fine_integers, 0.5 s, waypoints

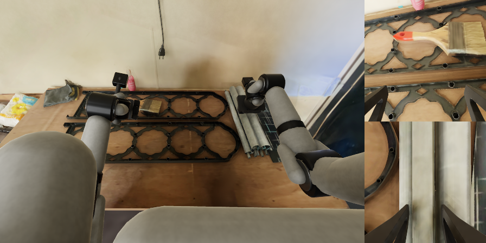R 642 -199 48, 47 3 -88, 6 -100 0, 38. L 562 288 130, 74 13 -67, -2 -98 -21, 89. Base. Camera 64 58 579, 69 1 -72, 2 -100 0
64187,-19906,4826,-30270,-940,-7646,3772,56212,28836,12978,-27056,1449,-11832,8906,0,0,0

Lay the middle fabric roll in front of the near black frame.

64211,-19993,3428,-30258,-949,-7657,3270,56216,28833,12981,-27064,1454,-11849,8906,-16,0,1
